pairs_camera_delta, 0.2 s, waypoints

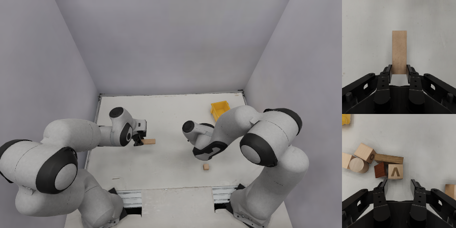R 208 214 1214, 37 46 81, 18 82 -55, 45. L -179 160 1135, 22 52 83, 3 84 -53, 28. Camera 1168, 1 -55 -84

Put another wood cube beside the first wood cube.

R: position x=+10 y=-1 z=+13 rotation rx=+0.6 ry=-0.1 rz=+0.7 grip=+1 | L: position x=+0 y=+0 z=+0 grip=-28
